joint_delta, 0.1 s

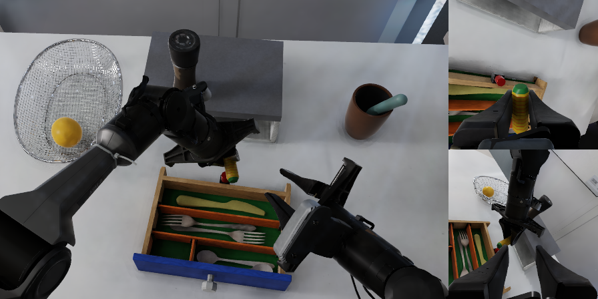R joints 38 61 -37 61 5 -100, 275 -82 273, 73 60 -35, 66 -47 58, 33. L joints -33 116 -98 -23 56 -35, 391 -9 143, 15 -43 -89, 17 -88 45, 20. Camera 5 7 861, 49 -1 -87, 2 -100 3

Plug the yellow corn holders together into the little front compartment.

R478449509175581773501 L508493515493518568480
